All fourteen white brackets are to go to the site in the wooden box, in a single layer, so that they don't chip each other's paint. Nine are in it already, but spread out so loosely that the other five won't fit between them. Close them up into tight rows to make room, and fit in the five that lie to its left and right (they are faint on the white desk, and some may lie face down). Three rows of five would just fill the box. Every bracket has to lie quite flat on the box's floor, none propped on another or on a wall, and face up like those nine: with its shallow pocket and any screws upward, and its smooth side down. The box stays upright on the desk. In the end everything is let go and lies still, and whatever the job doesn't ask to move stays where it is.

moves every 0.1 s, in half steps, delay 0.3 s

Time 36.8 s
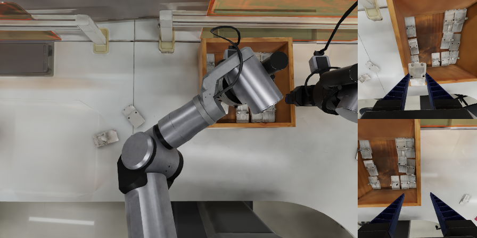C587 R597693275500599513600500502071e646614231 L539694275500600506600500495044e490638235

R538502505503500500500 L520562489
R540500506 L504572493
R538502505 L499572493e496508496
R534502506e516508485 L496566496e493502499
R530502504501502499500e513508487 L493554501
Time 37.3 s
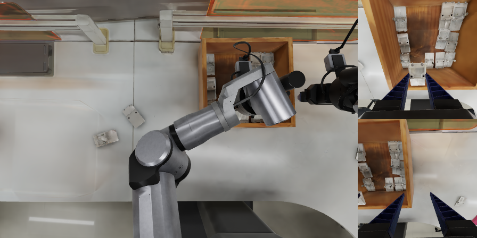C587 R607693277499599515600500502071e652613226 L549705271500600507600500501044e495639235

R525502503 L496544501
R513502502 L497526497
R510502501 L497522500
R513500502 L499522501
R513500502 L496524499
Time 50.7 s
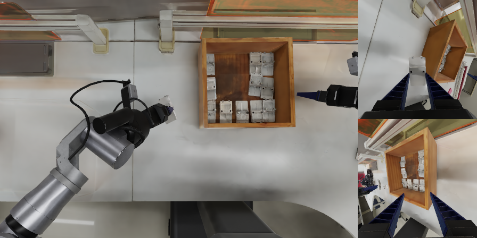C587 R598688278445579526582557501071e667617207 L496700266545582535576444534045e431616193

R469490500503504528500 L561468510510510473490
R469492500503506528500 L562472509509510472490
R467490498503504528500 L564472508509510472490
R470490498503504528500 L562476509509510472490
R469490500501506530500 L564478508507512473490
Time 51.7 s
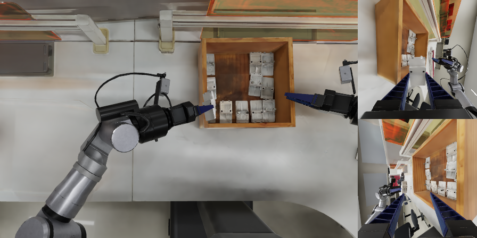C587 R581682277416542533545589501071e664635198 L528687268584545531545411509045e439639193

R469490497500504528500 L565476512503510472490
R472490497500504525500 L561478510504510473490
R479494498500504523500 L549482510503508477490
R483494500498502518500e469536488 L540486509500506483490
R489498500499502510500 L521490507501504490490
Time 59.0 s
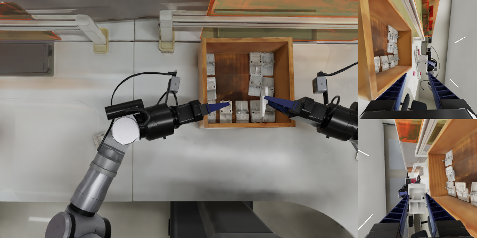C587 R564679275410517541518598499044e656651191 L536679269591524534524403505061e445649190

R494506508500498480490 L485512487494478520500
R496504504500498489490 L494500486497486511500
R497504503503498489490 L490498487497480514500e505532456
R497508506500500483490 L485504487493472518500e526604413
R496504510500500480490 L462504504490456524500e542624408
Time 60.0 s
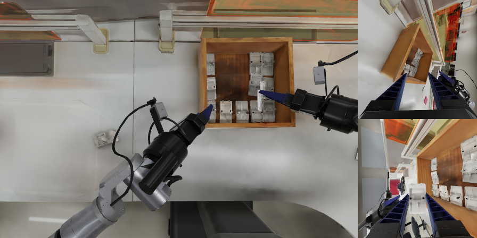C587 R564683279421546540550587499044e662633205 L523683266548559565548420536061e439644178

R496504507500498480490 L489502494487470515500
R497506508500498480490 L492502494487470515500
R497508508502498479490 L490502496484470515500
R494506508503498480490 L490502496483472514500
R493506507502498482490 L486502497483470514500
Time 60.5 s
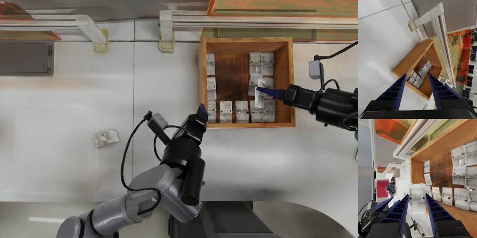C587 R564685282430560540565576500044e660626213 L516685265516573567545434561061e450655188

R496508507500498480490 L486504497483470514500
R496506510500498480490 L470502501483470520500e479322658
R497506511500500480490 L469502503480468520500e513352619
R498506513502500479490 L472500505483470517500
R497508511502500479490 L476502501482470513500
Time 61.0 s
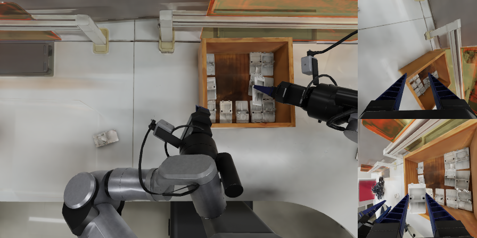C587 R563687284442571539578563501044e656623220 L514687262491584554531451582061e457646214

R497508511500500480490 L476506496479468510500e529450536
R499508510500498480490 L476506498479468510500e525458528
R500508514500500480490 L473508498479468507500
R498510513500500480490 L470508496477468505500
R498510513503500480490 L468510493476468504505
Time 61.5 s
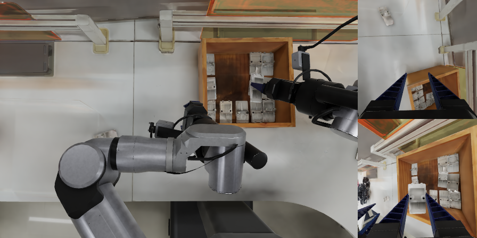C587 R563689287456581539588548501044e649622227 L507688261468590530510471595061e462623231

R500510511502500479490 L465512493477468503505e501476507
R500512511500500480490 L453518490479470501500e489472500
R500512514500500480490e459508521 L441520488479470501500
R501516513502500479490e457508519 L436524484486482500500
R497514511502500482490 L435528483494492500500
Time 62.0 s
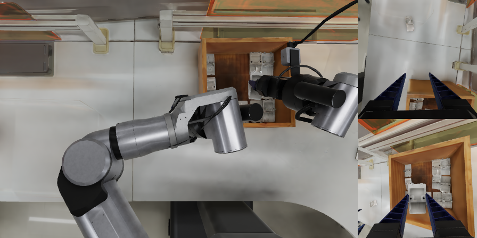C587 R563692289471587540595531501044e640620233 L498692258461592500483493598066e464619233

R500520511500500480490 L437530481e458476474
R501524513502500479490 L435532480e461472474
R501526513502500479490 L434526481
R501530510500500483490 L437528481
R501532510500500486490 L437530478
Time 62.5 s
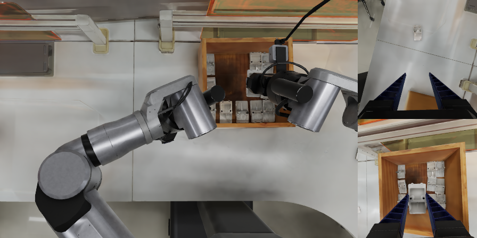C587 R563696292487591540599513502044e629621238 L482698255461592488472500596066e455616228

R503534509502500487490 L437530478
R503534506501500493490 L435530480
R503536503 L435530480
R501538501 L435530480
R500538500 L435530480
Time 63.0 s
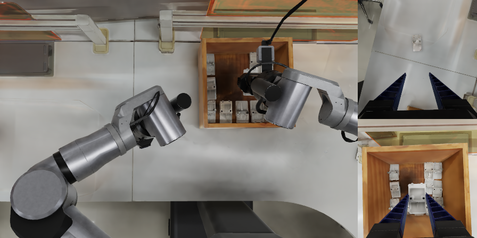C587 R562704294498591540600501502044e619624240 L466705251461591489472500596066e445613220

R503538500 L434530478
R503538500 L434530478
R501538501e490530490 L434530478499498501505
R501538501e490530490 L435528480499498501505
R501524499 L459518487
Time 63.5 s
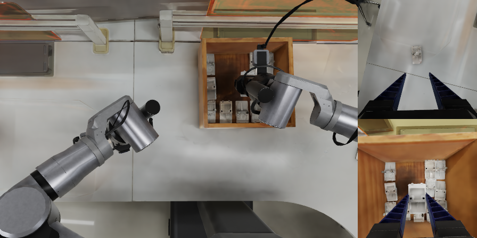C587 R563713294499591540600500502044e617628239 L450713247461592489473500596066e439612212

R500518500 L466518488
R499520501 L466522491
R500524500 L461522486
R501516501 L475514491
R501512501 L492516497
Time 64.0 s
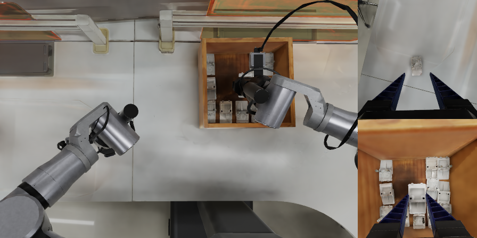C587 R563720294499591540600500502044e616633237 L438718244461591489472500596070e436612208

R501512501 L501520501
R500512500 L506522500
R500510500 L501516499
R500508500 L501514499
R501508501 L501514499
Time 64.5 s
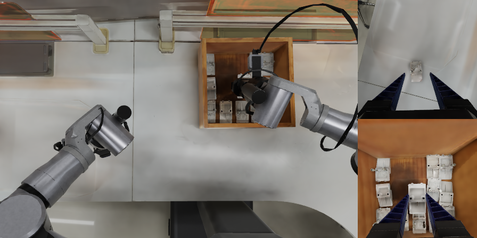C587 R563724294499592540600500502044e615635237 L435723243461591488472500596070e436614207

R501508501 L501514499
R500508500 L501512499
R500508500 L501510499
R500504500 L500506500
hold
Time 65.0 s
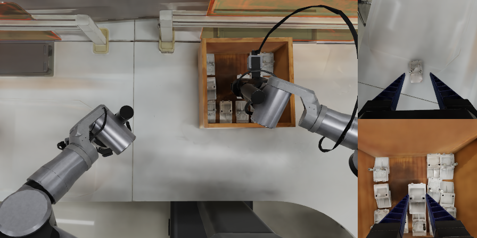C587 R563726294499592540600500502044e614636236 L435726243461591488472500596070e437616208

hold
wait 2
R499512499
R496520499
R496522496
R499512499
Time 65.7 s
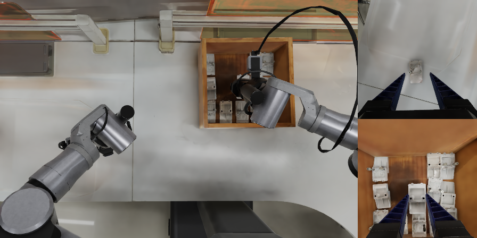C587 R563727294499591541600500502044e614636236 L435727244461591488472500596070e438617209

R500510500
R500512500
R500514500
R500512500
R500512500
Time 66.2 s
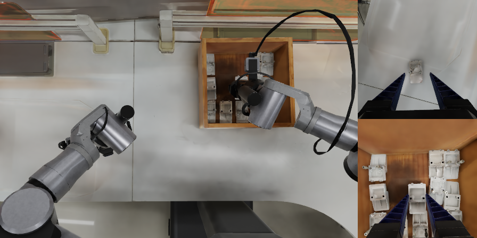C587 R562730294499591541600500502044e612638235 L435727244461591488472500596070e438617209

R501510499
R501506499500500500514
R500502500500500500507
hold
hold
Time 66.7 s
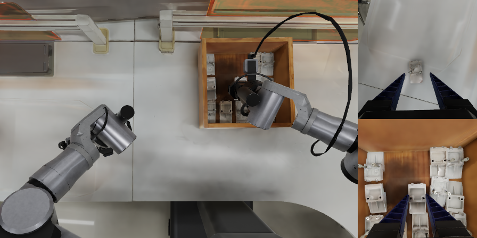C587 R562733294499591540600500502045e611639235 L435727243461591488472500596070e438617209

hold
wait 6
R500472500 L499510493
R500446500 L497520489500498500500
R497426506501500501505 L496522490
R496424501501500501505 L496518499
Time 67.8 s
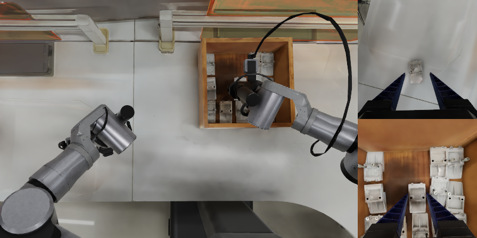C587 R562733293499592540600500502051e611639235 L435727243461591488472500596070e438617209

R496430501 L499514501
R496432501500500500509 L499512501
R499428501500500500509 L499512501
R497428503501500501505e514480506 L497512500
R497452503e510492501 L499508501
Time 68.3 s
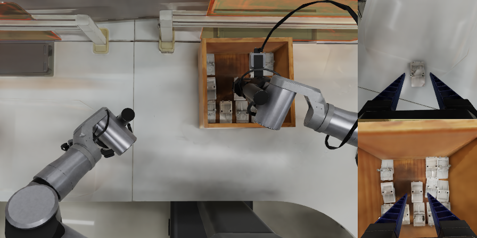C587 R563716293500592540600500502057e616632238 L435732242461591487471501596070e438620209

R499462501501500501508 L499508501
R503464500500500500508 L499508501
R499462501 L497506500
R499468501 L499504501
R499474501 L499504501
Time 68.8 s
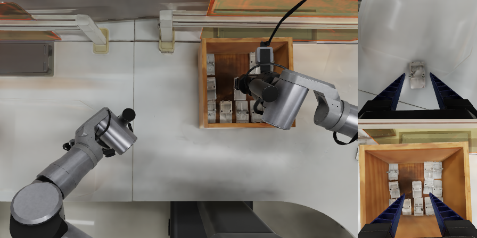C587 R562703293499591540600500502069e619627239 L435735242461591487471501596070e439622209

R499478501
R501482501 L499502501
R501484501
R500486500 L499502501
R500484500
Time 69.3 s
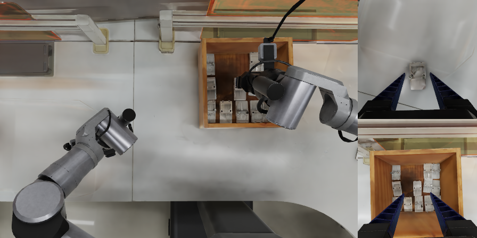C587 R562697293499591540600500502071e619624240 L435736242461591487471501596070e439622209

R501484501 L499502501
R501490501
R500496500
hold
hold
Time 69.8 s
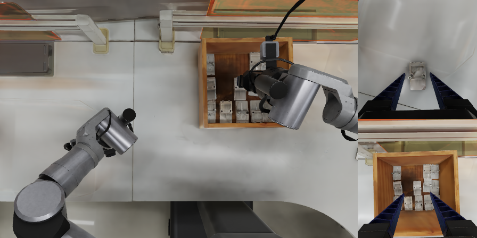C587 R562694293499591540600500502071e620622240 L435736242461591487471501596070e440623210

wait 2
L500500500500500500460
L500500500500500500460
L500500500500500500471
L500500500500500500484
L500500500500500500484
L500500500500500500484
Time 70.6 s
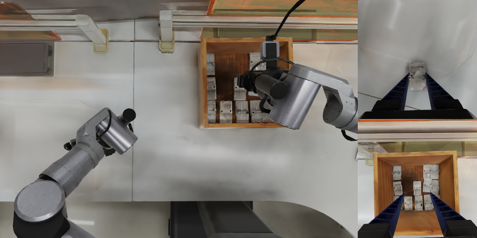C587 R562694293499591541600500502071e620622240 L435736242461591488471501596045e439622209

R523500489 L501470499
R544498479497502500500 L503440500
R535502482 L506452509
R528502483497502500500 L528462517503512497490
R537502478 L545456520501520499490
R535502482497502500500 L538462522503518500490
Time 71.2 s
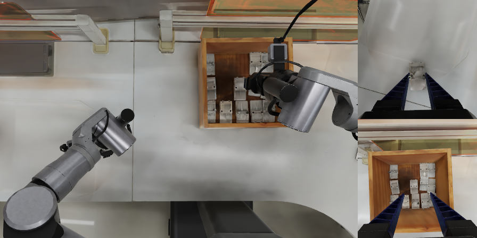C587 R568694291500592540600500501071e625622239 L435730241460591487471501596045e438619208

R536502479497502500500 L545472526501520499490
R547502473497504500500 L554472529500526500490
R557504469 L568472534501530499490
R554504469494502500500 L568472532501530499490
R553504471494502500500e545508472 L566472533501530499490
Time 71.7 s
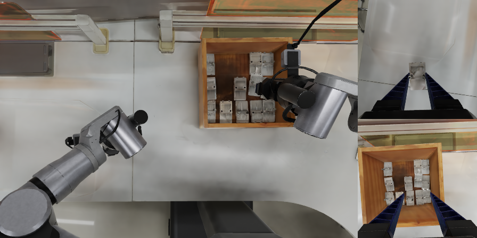C587 R577693287500592538600500499071e634621236 L444722245459591494487501599045e438615210

R553504474497504500500e545508469 L566472533501530499490e517512520
R553508471 L566472533503530500490e518514521
R553508471496502501500 L566474530501528499490
R553510471496502501500 L566472530500530500490
R554510472497504500500 L566470533501530499490
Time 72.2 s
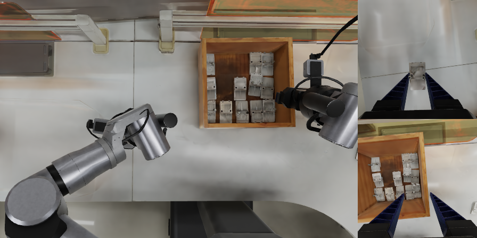C587 R591694279502594535600499496071e646621229 L460715253459591505514501599045e442616215

R553514471496504501500 L566470533501530499490
R553514471 L563470533503528500490
R554516472497502500500 L566470533503530500490
R553516471494504500500 L565470532500530500490
R551518472494504500500 L565470532501528499490
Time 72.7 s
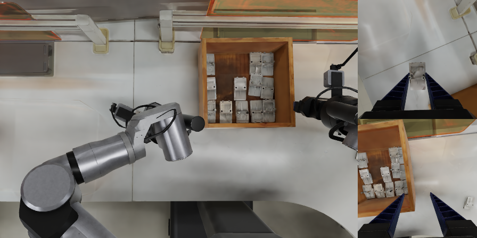C587 R605696272502595532600500493071e657618220 L476709260462591515539501592045e448617222

R551518472e529496458 L565470532501528499490
R551520469496502501500e529494455 L565472532501530499490
R553520471496504501500 L565472532503528500490
R553520474497504500500 L565472532503528500490
R551520472497504500500 L565474532500530500490
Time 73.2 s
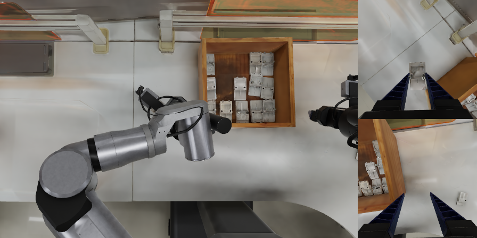C587 R619700265503596529600500490071e665615210 L493703267468591525563501578045e456616229

R553520471496504501500 L565476532500528500490
R554520469496504501500 L568478532501528499490
R557520472496504501500 L568480532501528499490
R555520471494504500500 L566482533501528499490
R557522472496504499500 L569484533501528499490
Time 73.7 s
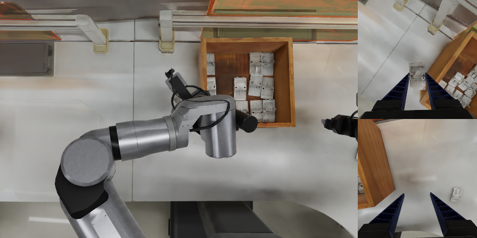C587 R632705258503597526599500487071e671610200 L509697274475591532581501558045e465615235

R555522471497504500500 L568486532501528499490
R557522469494504500500 L568490532501528499490
R557520469494504500500 L568492532501528499490
R557520472497506500500 L568496532500528500490e544512510
R558522468497506500500 L568498532500528500490e545514509
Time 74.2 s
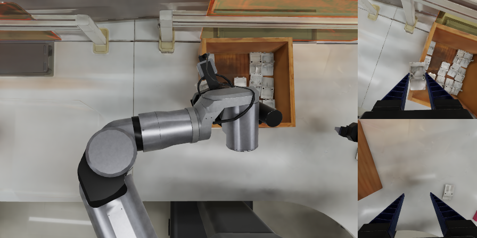C587 R646709252503597523599500484071e673604193 L526694282486591538594501534045e475614239

R558522468494504500500 L563512530501524499490
R558520468494504500500 L559522529501524499490
R557520472 L539542520500516500490
R558520471496504499500 L524556516500508500490
R558520468494506500500 L507570504
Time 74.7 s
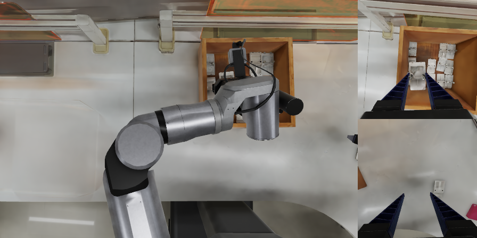C587 R659714245503598519598501481071e674600189 L544696289496591540600500509045e486617241

R558520471497506500500 L501572501
R538514482 L497544500
R531514483497502500500 L497538500e504530490
R531518483 L500540503e507532490
R537520480497504500500 L501546496
